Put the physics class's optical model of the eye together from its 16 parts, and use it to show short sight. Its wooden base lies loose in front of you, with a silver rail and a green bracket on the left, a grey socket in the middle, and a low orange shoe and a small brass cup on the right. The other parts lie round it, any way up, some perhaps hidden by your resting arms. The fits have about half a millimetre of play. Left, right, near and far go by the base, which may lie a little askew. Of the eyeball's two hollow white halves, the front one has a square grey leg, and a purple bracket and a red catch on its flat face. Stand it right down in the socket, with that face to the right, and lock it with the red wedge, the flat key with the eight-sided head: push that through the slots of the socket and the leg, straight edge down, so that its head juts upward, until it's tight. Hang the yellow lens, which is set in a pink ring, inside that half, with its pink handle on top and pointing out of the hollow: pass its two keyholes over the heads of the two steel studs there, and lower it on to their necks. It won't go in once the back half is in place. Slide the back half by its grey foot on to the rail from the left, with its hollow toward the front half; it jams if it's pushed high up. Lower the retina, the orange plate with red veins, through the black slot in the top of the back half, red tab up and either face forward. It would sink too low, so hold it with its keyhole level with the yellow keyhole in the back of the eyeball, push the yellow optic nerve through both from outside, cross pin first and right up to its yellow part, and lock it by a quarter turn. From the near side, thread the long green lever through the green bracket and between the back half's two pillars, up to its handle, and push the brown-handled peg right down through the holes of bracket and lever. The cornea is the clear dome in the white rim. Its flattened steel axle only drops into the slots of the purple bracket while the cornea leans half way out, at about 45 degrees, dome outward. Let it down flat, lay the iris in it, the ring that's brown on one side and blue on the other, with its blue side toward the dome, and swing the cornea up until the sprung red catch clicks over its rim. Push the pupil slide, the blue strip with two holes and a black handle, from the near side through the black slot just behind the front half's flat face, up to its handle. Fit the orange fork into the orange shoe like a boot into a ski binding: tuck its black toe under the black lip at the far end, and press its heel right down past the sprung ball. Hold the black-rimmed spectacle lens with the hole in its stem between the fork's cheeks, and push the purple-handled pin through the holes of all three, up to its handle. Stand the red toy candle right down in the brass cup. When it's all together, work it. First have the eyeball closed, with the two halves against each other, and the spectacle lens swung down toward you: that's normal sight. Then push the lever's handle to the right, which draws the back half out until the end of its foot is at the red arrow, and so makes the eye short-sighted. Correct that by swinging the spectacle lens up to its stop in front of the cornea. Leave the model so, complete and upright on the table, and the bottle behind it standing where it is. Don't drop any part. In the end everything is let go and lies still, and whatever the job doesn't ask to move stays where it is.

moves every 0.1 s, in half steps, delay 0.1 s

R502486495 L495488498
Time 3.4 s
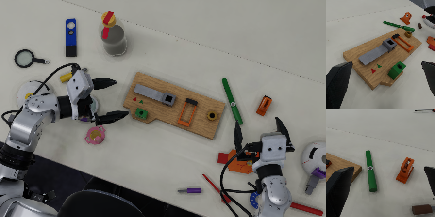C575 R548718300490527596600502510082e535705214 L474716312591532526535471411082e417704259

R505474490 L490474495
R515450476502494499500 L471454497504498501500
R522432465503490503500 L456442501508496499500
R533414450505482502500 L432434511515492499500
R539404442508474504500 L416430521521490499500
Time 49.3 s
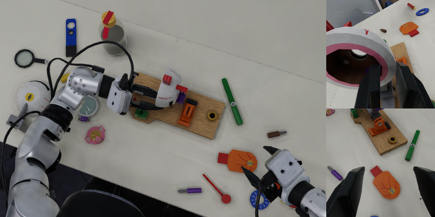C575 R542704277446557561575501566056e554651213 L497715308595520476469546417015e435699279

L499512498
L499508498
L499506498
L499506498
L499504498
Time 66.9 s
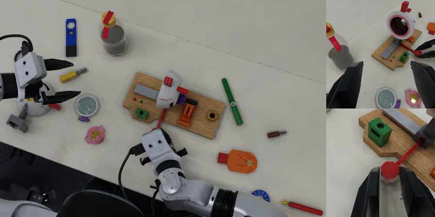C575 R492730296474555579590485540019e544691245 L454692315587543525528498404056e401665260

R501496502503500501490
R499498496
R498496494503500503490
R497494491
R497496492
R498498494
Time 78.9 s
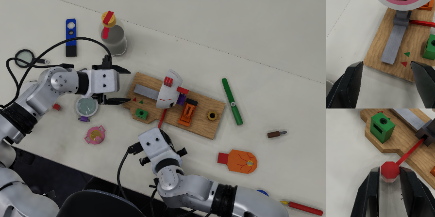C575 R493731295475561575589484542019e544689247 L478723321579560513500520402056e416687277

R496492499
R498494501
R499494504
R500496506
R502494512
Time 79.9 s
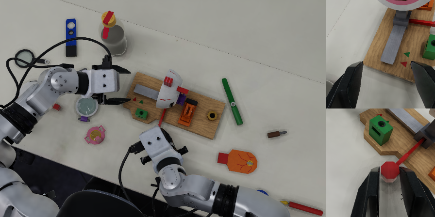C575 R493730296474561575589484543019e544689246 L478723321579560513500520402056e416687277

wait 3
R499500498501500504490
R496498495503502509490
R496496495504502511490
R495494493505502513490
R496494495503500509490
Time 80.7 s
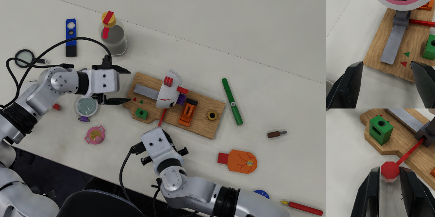C575 R493730295472558576590488542019e545690245 L478723321579560513500520402056e416687277

R496494495
R495496498
R497496497
R498498501
R499498503
R499498504
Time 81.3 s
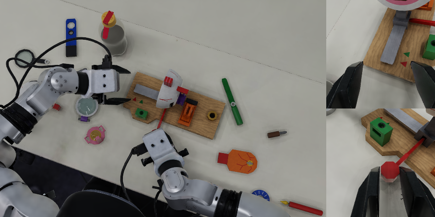C575 R492730295470557576590490542019e545690244 L478723321579560513500520402056e416687277

R503498508
R505498507
R506498506
R502498506
R499498504
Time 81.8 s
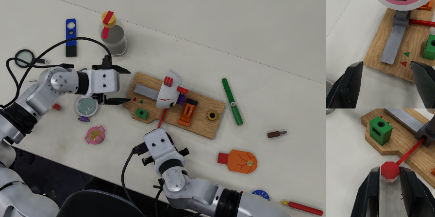C575 R493730296470558576590490543019e545690244 L478723321579560513500520402056e416687277

R498498505
R498496505
R498494505
R498492505
R499492504
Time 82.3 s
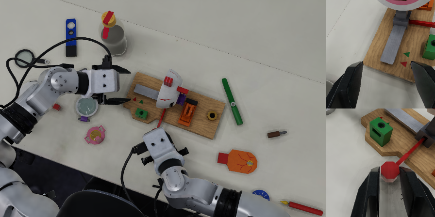C575 R492730296470557576590490542019e545690244 L478723321579560513500520402056e416687277

R501490504
R501492504
R503494501
R503498501
R503500501
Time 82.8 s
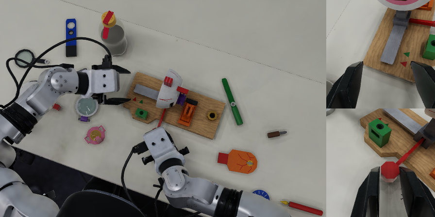C575 R493730296470557576590490543019e545689244 L478723321579560513500520402056e416687277

R501498504
R501498508
R501498508
R500498506
R499496504
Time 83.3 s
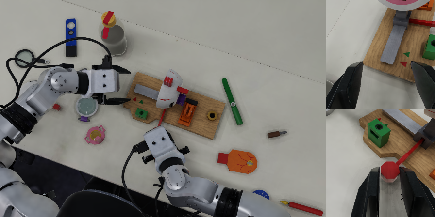C575 R493730297470557576590490542019e545689244 L478723321579560513500520402056e416687277

R499496504
R499496503
R499496503
R499496503
R499496503
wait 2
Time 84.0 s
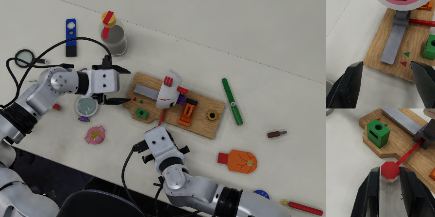C575 R493730297470557576590490542019e545689245 L478723321579560513500520402056e416687277

hold
R501498508499502498490
R503496514497504499490
R503496514
R500500500500500500490
R500500500
hold
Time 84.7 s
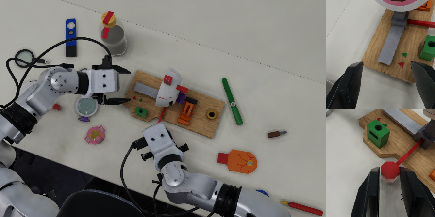C575 R493730298471559576590491542019e544689247 L478723321579560513500520402056e416687277

hold
R498498501492504488490
R494496500483510476490
R501498502484510478490
R506498504492506488490
R508498506
R508500506
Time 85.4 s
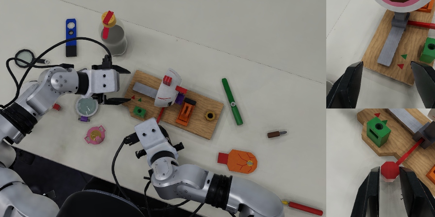C575 R491729298480567572591485540019e541688251 L478723321579560513500520402056e416687277

R508500506
R506502506
R506500506
R505500507
R505498507
R505496507
R506496506
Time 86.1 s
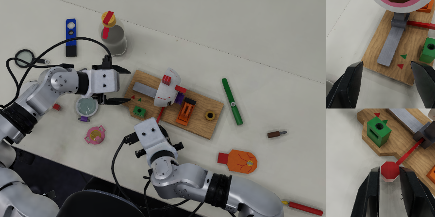C575 R491729298480567571591485540019e541688251 L478723321579560513500520402056e416687277

R508496506
R508496506
R510496505
R510498505
R510500505
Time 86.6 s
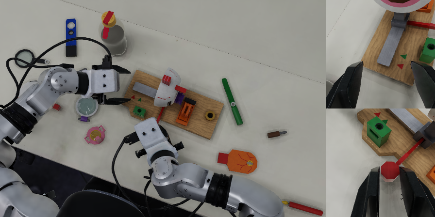C575 R491729298479567571591486540019e541688251 L478723321579560513500520402056e416687277

R510498509
R509498514
R509498514
R510498511
R510498509
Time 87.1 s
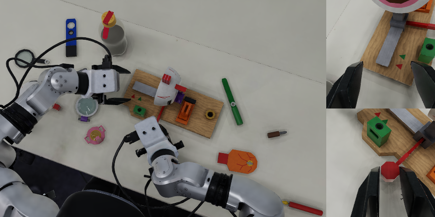C575 R491729298479567571590486540019e542689250 L478723321579560513500520402056e416687277

R510498509
R510498509
R510498509
R510498509
R510498509
R509498507
R509498507
R505500502511502507490
R501504497521502518490
R502502499520500514490
R503498503510500505490
R506500504
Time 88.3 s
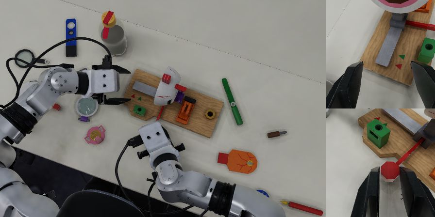C575 R491730298475559576592489539019e543691247 L478723321579560513500520402056e416687277

R508500504
R506500504
R506502504
R504500505
R502500506
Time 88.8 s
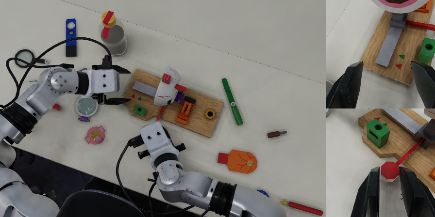C575 R491730299474559576592490539019e543690247 L478723321579560513500520402056e416687277

R501498504
R501496504
R503494503
R503494503
R504494501
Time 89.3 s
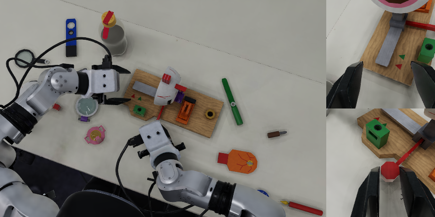C575 R491730299475560576591489539019e543690247 L478723321579560513500520402056e416687277

R507496502
R507498502
R507500502
R506498506
R507498513
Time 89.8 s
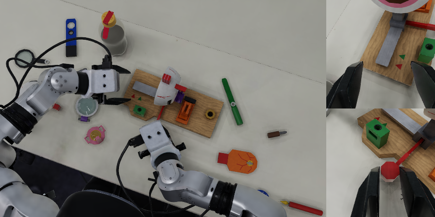C575 R492730299474560576591490539019e543690247 L478723321579560513500520402056e416687277

R507498513
R505498509
R504498505
R504498505
R504498505
R504498505
R503498503
R503498503
R503498503
R503498503
R503498503
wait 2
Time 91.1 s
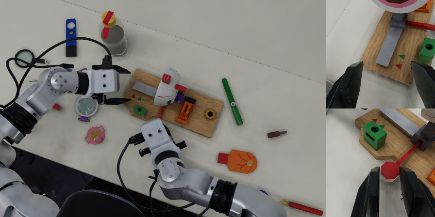C575 R492730300474560576591489539019e543690248 L478723321579560513500520402056e416687277

hold
R505498507
R507498513501500502490
R507498513
R505498515501502504490
R505498515
R506498517501502504490
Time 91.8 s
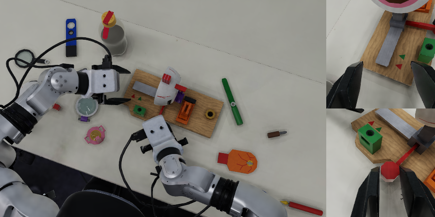C575 R493730302474559576592491539019e543689248 L478723321579560513500520402056e416687277

R506498517
R507498519499502504490
R507498519
R507498519499502504490
R507500519499500504490
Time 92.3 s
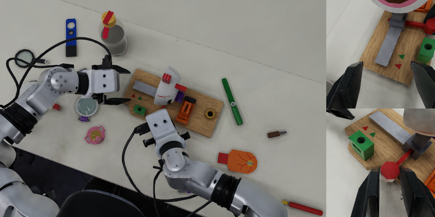C575 R494730306473558576592493538019e543689249 L478723321579560513500520402056e416687277

R505498513
R500500500500500500490
R500500500
hold
hold
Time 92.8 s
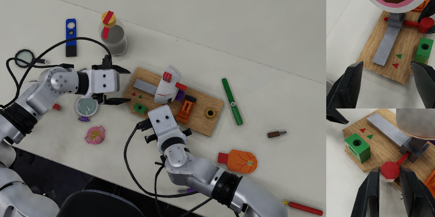C575 R495730307473558577592493538019e543688249 L478723321579560513500520402056e417688277

hold
R500500500501500502514 L498502494493506498500
R500500500501498502513 L498506488485510499500
R502492487500498500511 L494506483476516498468
R501494468496496499500 L490504478469520496468
R501488453495496504483 L487512481471520495460
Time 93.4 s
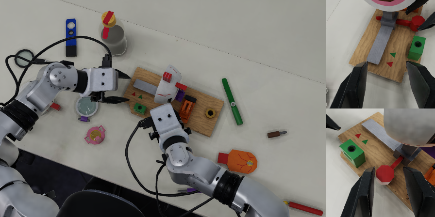C575 R496727307474556579593491536031e544688248 L477724319580560499492509401028e418688278

R500490447496496508483 L486518486477516495472
R495496455496496508489 L490518491486510496485
R484506467500496513485 L494520494493504498500
R479516476503496516486 L499522496
R481522477503496516496 L501524497
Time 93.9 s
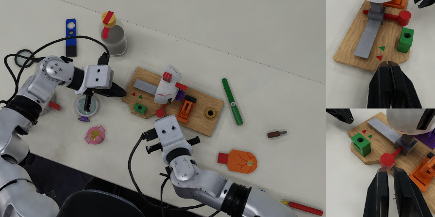C575 R497725301472553580593496536000e547687244 L475727317581557488485499401000e422689280

R484518480502496512500 L497522497
R486518490498496507500 L497514497
R485520495498496505500 L499508496
R487524498495496504500 L501506496
R487524498497496503500 L501504496
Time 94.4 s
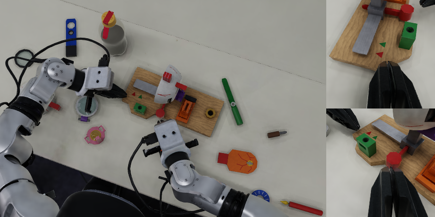C575 R495726302468548582593500536000e546690242 L475730317581558488486500401000e423690280

R488524496494496502500 L501504496
R490520491494496502500 L501504496
R493518487494496500500
R493516486494496500500
R493516486494498500500
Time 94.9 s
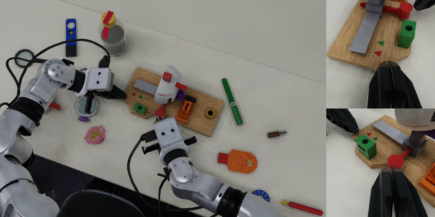C575 R494727303468548582593500536000e545691242 L475730317581558487485499401000e423691280

R493514486494498502500
R493512487
R495508493
R499504496
hold
